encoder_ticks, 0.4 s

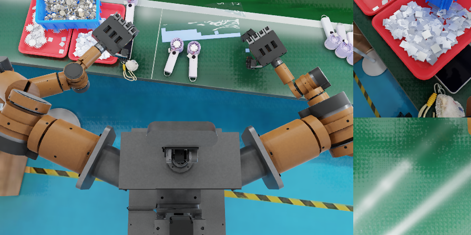R joints 96 -54 -95 -88 7 -6 17, 503 -358 42, 21 2 -98, -98 7 -21, 81, tips -96 -69 153, -125 -151 153, -101 -171 151, -37 -90 43, -19 -109 35. L joints -105 -43 -46 114 -138 32 -72, 495 240 116, 7 7 -99, 99 -8 7, 63, tips -95 71 152, -112 136 153, -88 155 151, -37 90 42, -19 109 35. Camera -154 20 1358, 23 -1 -97, 0 -100 1
3141,1434,965,1045,2128,1979,2237,81,-96,-69,153,-125,-151,153,-101,-171,151,-37,-90,43,-19,-109,35,858,1553,1523,3350,482,2417,1234,63,-95,71,152,-112,136,153,-88,155,151,-37,90,42,-19,109,35

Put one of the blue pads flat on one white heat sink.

3206,1467,920,1093,2133,1967,2270,80,-96,-69,153,-125,-151,153,-101,-171,151,-38,-91,42,-19,-109,35,858,1553,1523,3350,482,2417,1234,62,-94,72,151,-112,137,153,-88,155,151,-37,91,42,-19,109,35
